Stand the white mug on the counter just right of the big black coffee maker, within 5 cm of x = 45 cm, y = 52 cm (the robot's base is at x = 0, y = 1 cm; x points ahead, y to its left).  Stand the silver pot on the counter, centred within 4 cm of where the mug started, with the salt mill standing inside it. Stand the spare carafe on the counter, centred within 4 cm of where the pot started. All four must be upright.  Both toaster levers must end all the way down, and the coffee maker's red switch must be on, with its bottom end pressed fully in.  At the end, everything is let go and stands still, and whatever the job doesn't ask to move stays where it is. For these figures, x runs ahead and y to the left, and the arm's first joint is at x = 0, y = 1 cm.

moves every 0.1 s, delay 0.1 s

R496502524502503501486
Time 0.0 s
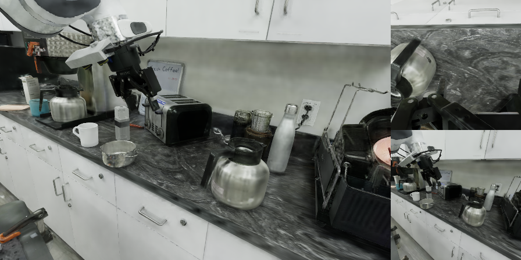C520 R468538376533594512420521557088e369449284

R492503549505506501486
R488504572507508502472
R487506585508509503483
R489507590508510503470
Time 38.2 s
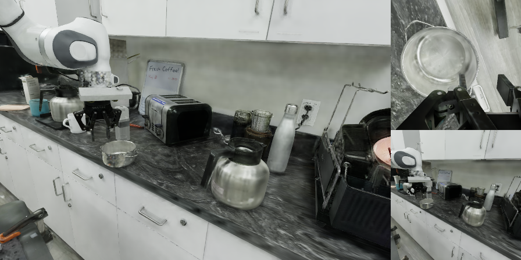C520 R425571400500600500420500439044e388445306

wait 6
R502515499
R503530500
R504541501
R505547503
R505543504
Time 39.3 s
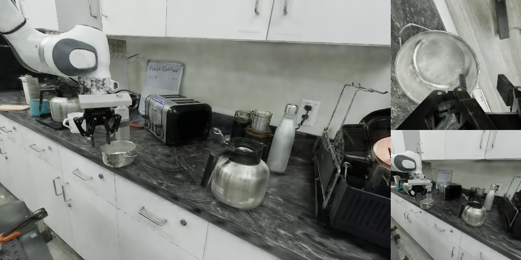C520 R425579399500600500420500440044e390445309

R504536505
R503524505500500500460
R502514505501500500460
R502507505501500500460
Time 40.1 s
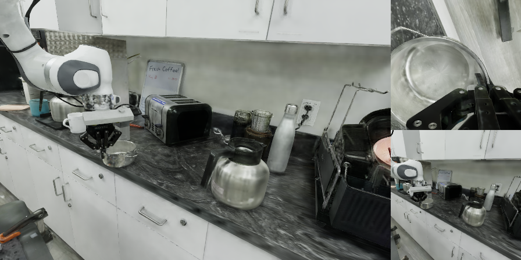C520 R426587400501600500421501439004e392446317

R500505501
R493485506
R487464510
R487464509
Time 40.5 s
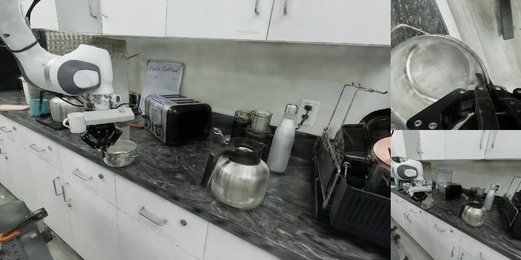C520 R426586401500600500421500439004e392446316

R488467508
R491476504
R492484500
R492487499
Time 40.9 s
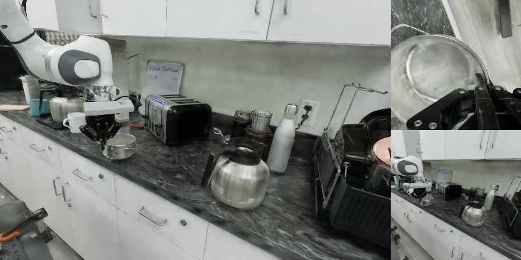C520 R425581403500600501421500438004e391445314

R493488499
R493489500
R496491501
R498494500
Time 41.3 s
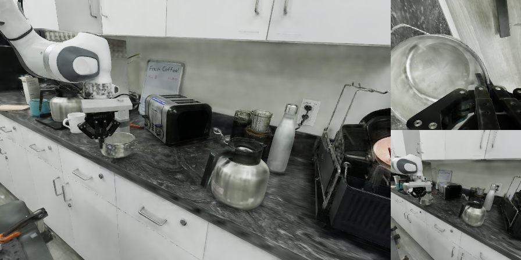C520 R423578403499600500421499439004e390445312

hold
hold
R501503500
R501503500
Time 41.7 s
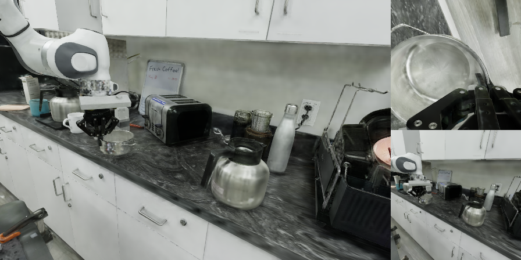C520 R423577403499600500420499440004e390445311

R501503500
R501503500
R501503500
R501503500
R501503500
R501502500
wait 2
R502500501
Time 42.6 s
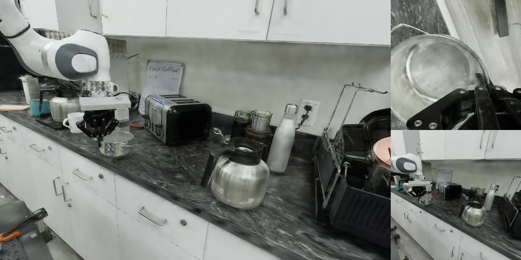C520 R423578403499600500420499440004e390445312

R502500501
R483499511
R464499521
R448498531
R439498538
R440499542
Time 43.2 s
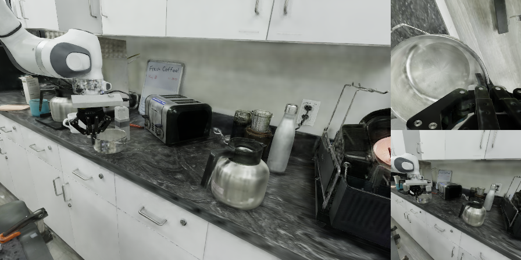C520 R411577409500600500421500439004e388445314

R443500545
R448501548
R451501552
R455508553
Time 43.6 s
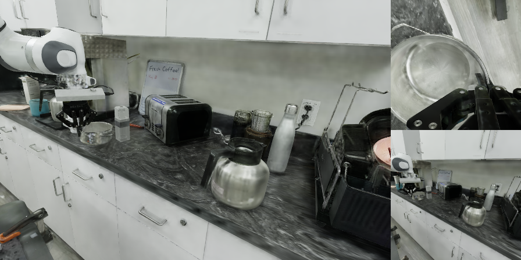C520 R392576424500600502421501439004e387447323

R458514553
R472525538497501500496
R485534524496500500496
R496533512497500500496
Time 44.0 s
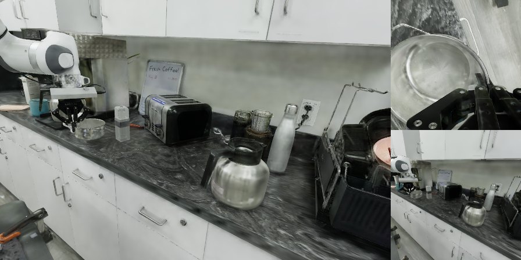C520 R383581433499600501421500439004e388450332

R501527508
R501516507
R502507506
R502506503
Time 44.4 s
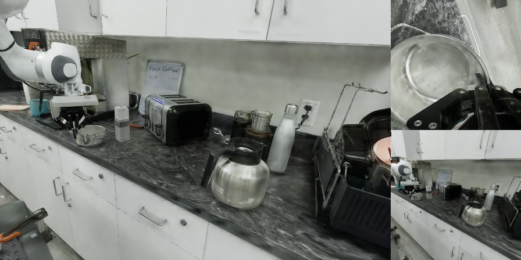C520 R383586435499600500421499439004e389453338

R502507502
R502507502500500499534
R502507502500500499534
R501507501500500500532
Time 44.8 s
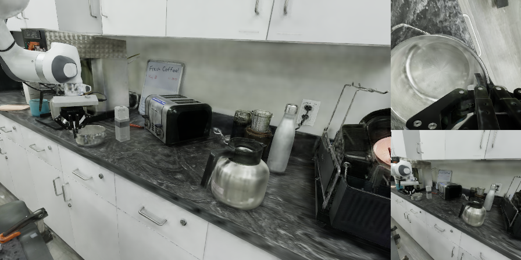C520 R383587435500600500421500439015e389453339

R500503502500500500523
R500498502500500500514
R500495501500500500505
R500495500
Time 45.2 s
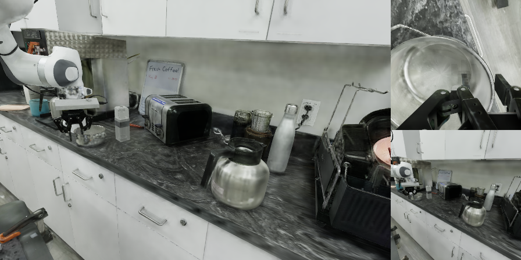C520 R383589436499600500420499439038e389454341

R500496498
R500497497
R500497496
R500497496
R500497496
R500497496
R500498496
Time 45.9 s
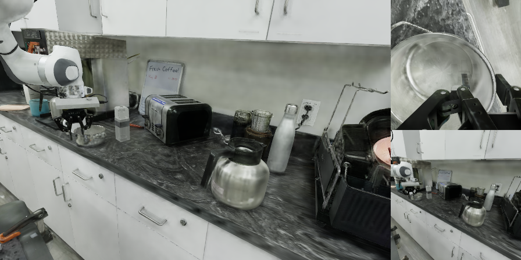C520 R383589436499600500420499439038e389454340

R500498497
R499500498
R499500498
R499501498
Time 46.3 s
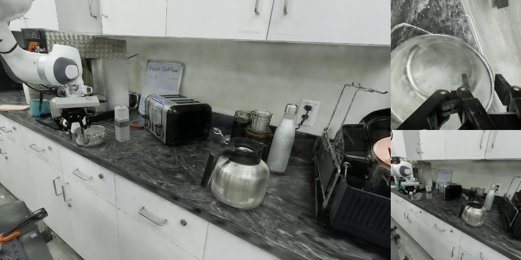C520 R383588435500600499421499439038e389453339

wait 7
R500475501
R501450502
R507428504
R512415508
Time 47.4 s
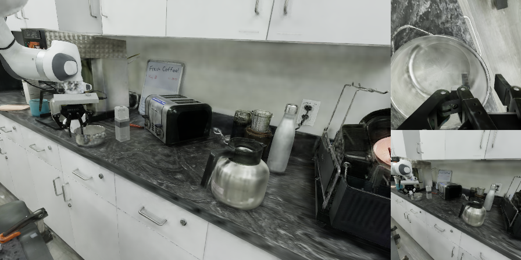C520 R384580435500600499420500440038e388451335

R523419513501508501509
R532429517500516501509
R543446522500526501520
R548458528499533502512
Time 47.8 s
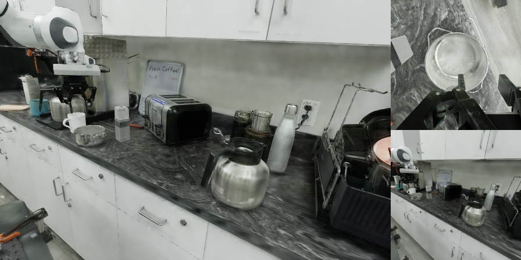C520 R392555438502600501413502450049e388448326

R554470533499537502523
R558478537499539502514
R555487539498539502525
R552493539498539502517
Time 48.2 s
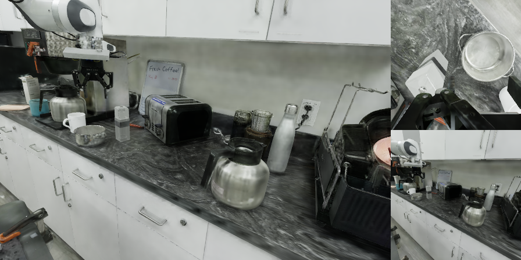C520 R408545443501600502401501487072e391449327

R549508539498532502517
R548520538498524502512
R534522530498514501500
R521519523498508501500
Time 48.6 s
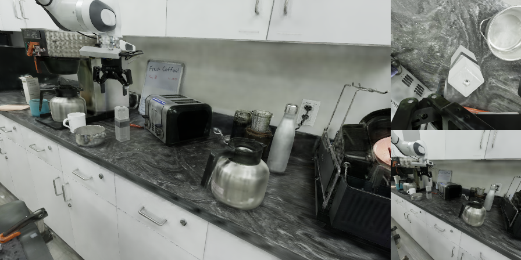C520 R422546450500600501401500514088e394451334

R509512517498504501500
R504506514
R503504511
R503504510
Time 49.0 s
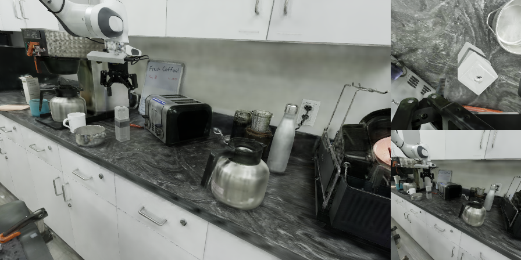C520 R423547452500600501401500517088e396453338

R502505508
R502505506
R502504504
R502502501
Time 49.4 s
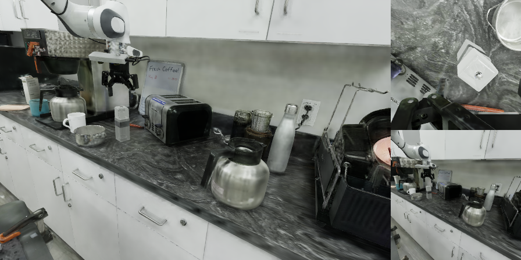C520 R424549455499600500402499518088e397455340

hold
R501498498
R500498498
R500498498
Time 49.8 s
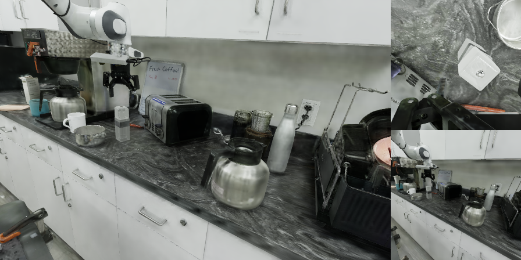C520 R424549455499600500402499518088e397455341

R500499497
R500499497
R500499497
R500499497
R500499497
R500502499500512499500
R499505500500524500500
R499508501500534500500
R498511502500538500500
R498513503500540499500
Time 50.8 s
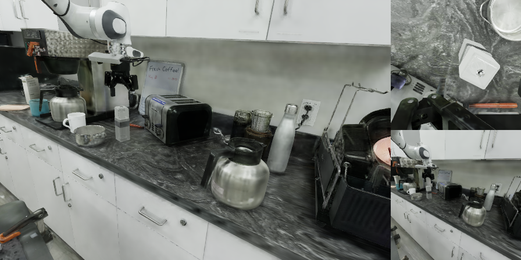C520 R424549455499600499410499544088e397455341

R498515505500541499500
R499528507501532499500
R500540508501523499500
R501545508501513499500
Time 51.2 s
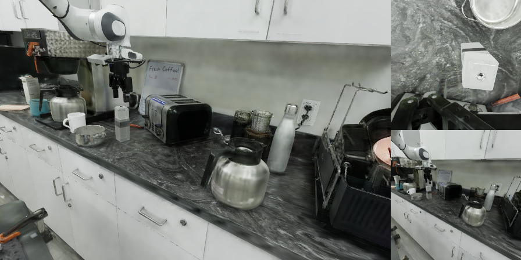C520 R423553455499600499431500572088e397456343

R502545508502508499500
R502533508502504499460
R502520507502502499460
R501511506502501499460
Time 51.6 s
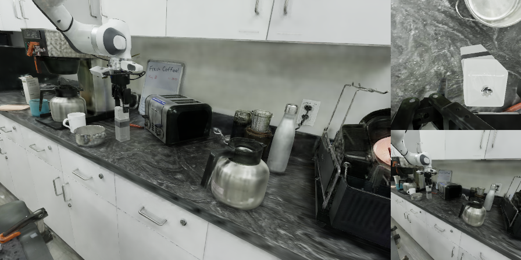C520 R423563455499600498435501576076e398458346

R501506506502501499460
R501506506503501499460
R501506506503501499460
R500507504502501499460
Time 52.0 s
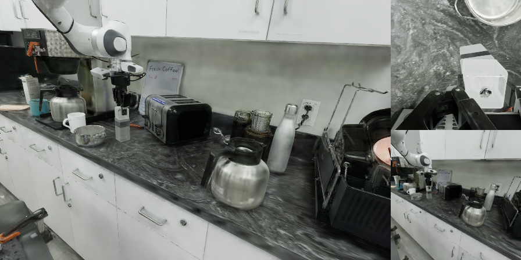C520 R423563456499600499435500576047e398458346

R500507503501501499460
R496495503501501499460
R491483502
R487472502
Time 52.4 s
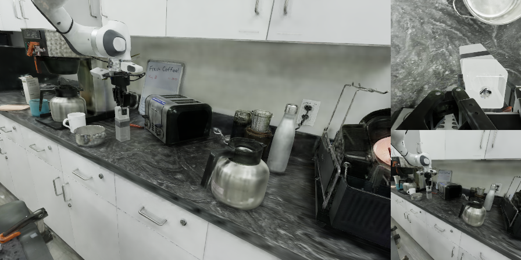C520 R423563456500600499436501577047e397458346

R485460502
R489463500
R494470497
R498481496
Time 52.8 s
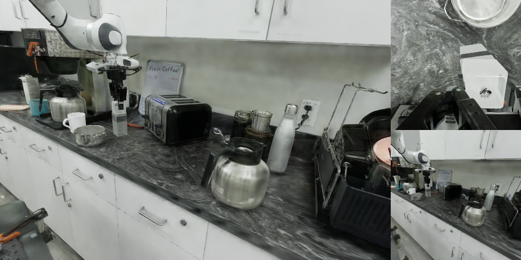C520 R419556458500600501436499577047e396457344

R500488496
R500491496
R500491497
R500491498
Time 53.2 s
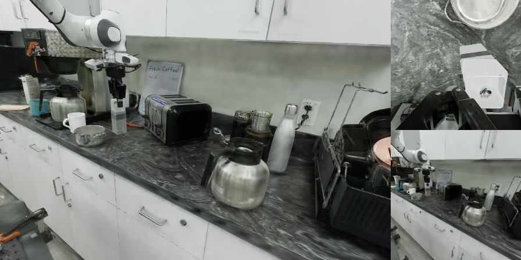C520 R419555457500600500436500577047e395456343

R500492499
R500495500
R500498500
hold
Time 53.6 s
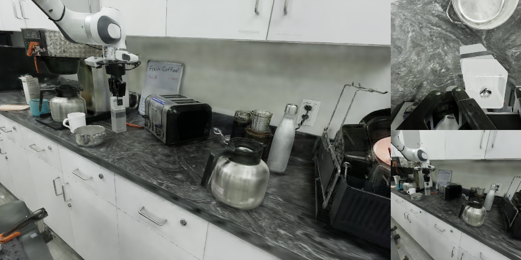C520 R419553457500600500436500577047e395456343

hold
hold
R498481500
R496461499
R480456496
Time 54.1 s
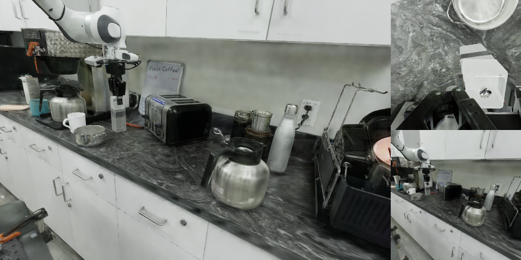C520 R419550457500600499436501577047e395455342

R464458493
R450478483
R443496474
R445510461
